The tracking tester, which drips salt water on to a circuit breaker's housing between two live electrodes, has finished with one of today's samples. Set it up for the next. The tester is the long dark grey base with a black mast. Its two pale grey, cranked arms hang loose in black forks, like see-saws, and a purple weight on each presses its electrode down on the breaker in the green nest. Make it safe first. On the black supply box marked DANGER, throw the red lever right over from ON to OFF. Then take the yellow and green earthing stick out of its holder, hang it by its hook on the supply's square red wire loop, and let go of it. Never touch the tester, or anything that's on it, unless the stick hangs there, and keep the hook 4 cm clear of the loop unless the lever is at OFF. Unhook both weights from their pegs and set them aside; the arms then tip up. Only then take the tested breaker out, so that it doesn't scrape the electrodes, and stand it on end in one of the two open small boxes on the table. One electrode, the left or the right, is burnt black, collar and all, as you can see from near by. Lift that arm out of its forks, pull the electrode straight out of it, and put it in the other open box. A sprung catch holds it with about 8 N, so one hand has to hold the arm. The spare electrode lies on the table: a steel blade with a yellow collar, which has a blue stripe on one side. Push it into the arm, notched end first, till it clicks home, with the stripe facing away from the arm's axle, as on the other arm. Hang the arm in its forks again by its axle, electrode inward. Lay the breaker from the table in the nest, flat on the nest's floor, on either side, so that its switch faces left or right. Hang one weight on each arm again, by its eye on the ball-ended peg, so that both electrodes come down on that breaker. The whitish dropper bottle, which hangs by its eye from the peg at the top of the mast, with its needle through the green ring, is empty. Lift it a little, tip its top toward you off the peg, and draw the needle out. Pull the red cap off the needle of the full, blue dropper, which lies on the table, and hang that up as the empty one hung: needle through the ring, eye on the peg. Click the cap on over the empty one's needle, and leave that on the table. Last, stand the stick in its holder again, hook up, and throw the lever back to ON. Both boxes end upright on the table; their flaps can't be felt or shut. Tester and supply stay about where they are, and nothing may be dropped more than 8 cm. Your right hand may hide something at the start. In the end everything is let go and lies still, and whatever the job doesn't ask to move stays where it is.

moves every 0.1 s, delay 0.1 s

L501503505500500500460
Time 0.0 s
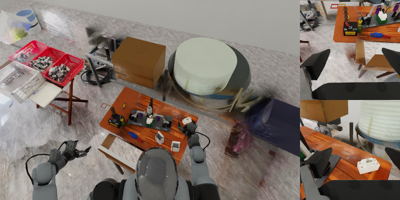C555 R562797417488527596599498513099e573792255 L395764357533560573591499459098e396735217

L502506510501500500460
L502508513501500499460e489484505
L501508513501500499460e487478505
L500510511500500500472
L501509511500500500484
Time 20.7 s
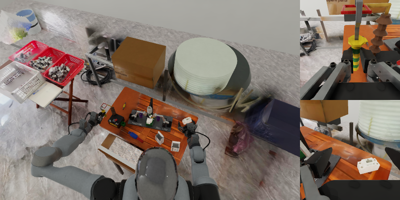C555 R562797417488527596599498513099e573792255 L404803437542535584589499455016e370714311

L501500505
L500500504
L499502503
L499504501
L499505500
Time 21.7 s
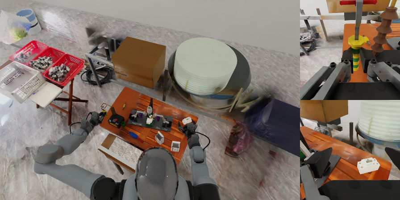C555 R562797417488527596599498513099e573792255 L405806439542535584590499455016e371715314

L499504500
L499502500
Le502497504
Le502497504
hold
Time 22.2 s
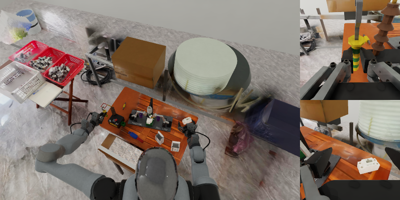C555 R562797417488527596599498513099e573792255 L405808439542535584590499456016e372716316

hold
hold
L499500500501500500519
L499500500501500500519
L500501500500500500516
L500500499500500500505
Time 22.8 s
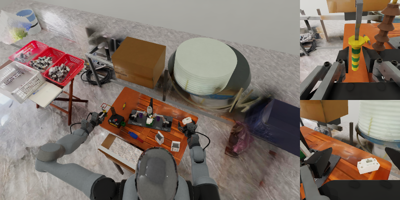C555 R562797417488527596599498513099e573792255 L405808439542534584590500456030e372715316

L500500499
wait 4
L497498495
L495496490
L493495488
L495495488
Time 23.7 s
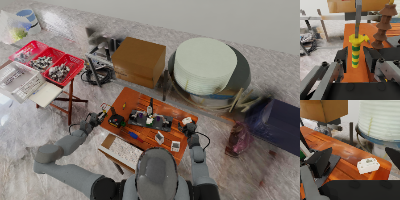C555 R562797417488527596599498513099e573792255 L404807437542534584590500456033e371715314

L496495489
L496496488
L497496487
L496495487
L496495487
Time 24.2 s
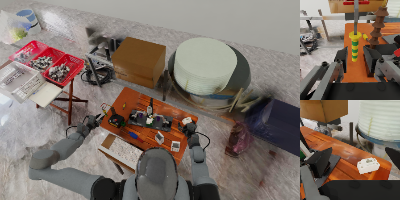C555 R562797417488527596599498513099e573792255 L401804431542534584590500456033e368713307

L497495488
L505498490499500500506
L512499493498499500506
L516499494
L515499494
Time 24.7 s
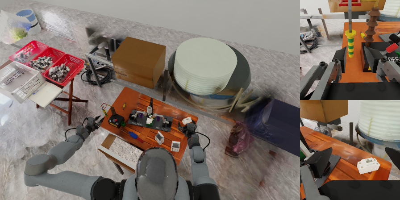C555 R562797417488527596599498513099e573792255 L402803425541536584590500456038e367712300

L514501493499500500500
L514500494498499501500
L515499494
L513498495
L512500495499500500500
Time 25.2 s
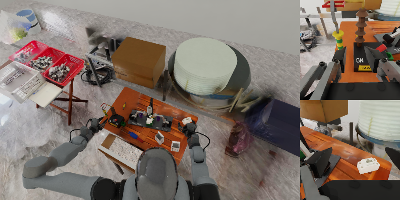C555 R562797417488527596599498513099e573792255 L409803423540537584590500457038e366712298

L512500496498499500500
L515499496
L515499496499499500500
L514500495
L516499495499499500500
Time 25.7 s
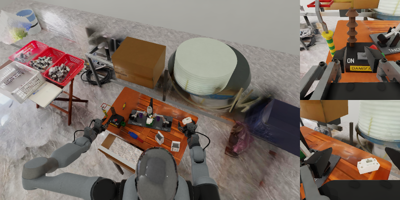C555 R562797417488527596599498513099e573792255 L414803421538539584591499459038e366712297

L515499495498499501500
L514499496
L513498497
L514499498498499500500
L516499497
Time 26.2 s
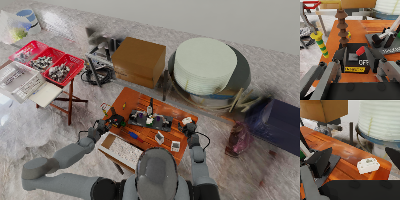C555 R562797417488527596599498513099e573792255 L421803418536541583592499460038e366712297

L518497498499500500500
L517498498
L518497498499500501500
L517498498498499501500
L515497499
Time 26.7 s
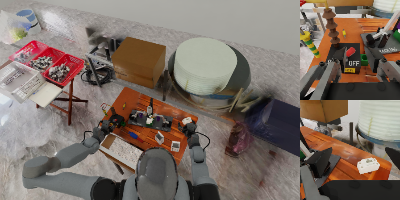C555 R562797417488527596599498513099e573792255 L428802417535544583592499462038e366711298

L515497499e501503503
L515498500498499500500e501503504
L517499499
L518498499498500501500
L516499498
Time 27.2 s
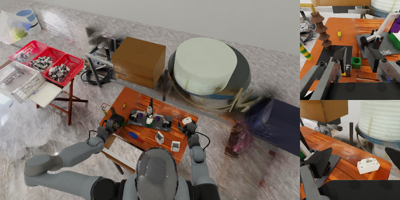C555 R562797417488527596599498513099e573792255 L436801417533546582593499463038e367712301

L517497499499499500500
L517497500499499500500
L516498499498500501500
L515499500
L515498501499499500500
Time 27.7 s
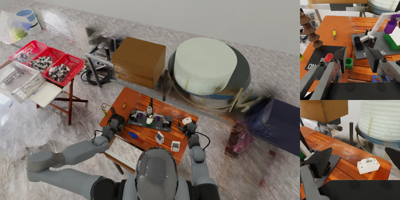C555 R562797417488527596599498513099e573792255 L443801416531549581594499465038e368711306

L516498501498499500500
L517499500498499501500
L517498501498499501500
L518498501
L516498501498499501500
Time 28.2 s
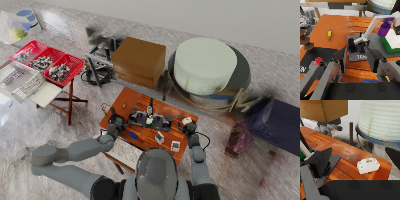C555 R562797417488527596599498513099e573792255 L450800417529552581594499467038e370711313

L514499500
L515499501498500500500
L514500502498499501500
L515499503498499501500
L517500502498499501500
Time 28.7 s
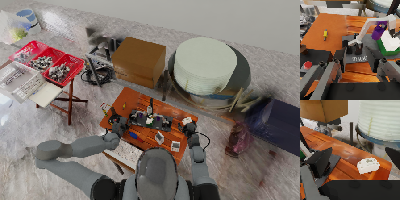C555 R562797417488527596599498513099e573792255 L457799418526555579595499469038e374710320

L516500503498498501500
L517500502498499501500
L515500502498499501500
L513500502
L512501503498499501500
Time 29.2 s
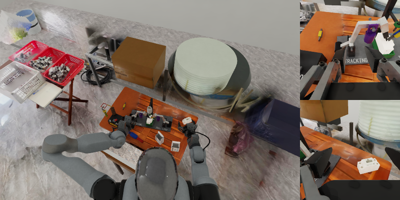C555 R562797417488527596599498513099e573792255 L464799419523558578596499472038e378710328

L510502504
L509501505498499501500
L507502504
L507501504499499501500
L506502503
